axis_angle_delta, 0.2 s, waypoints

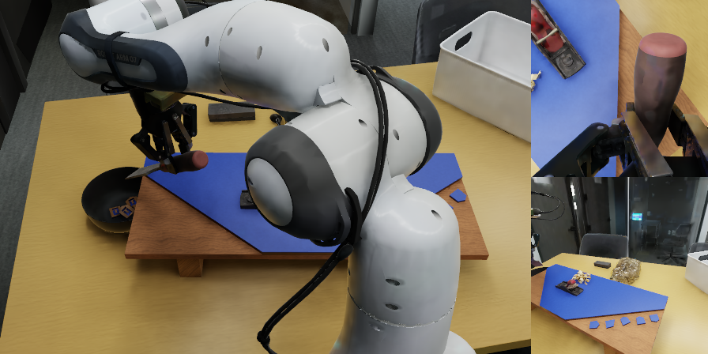R 467 250 251, -25 -20 -95, -70 72 3, 34. Camera -253 185 920, 70 -9 -71, -13 -99 0

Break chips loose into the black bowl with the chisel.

position: 0.0 0.3 -0.2; rotation: -0.91 0.15 -0.38 2.4; gripper: 0.0
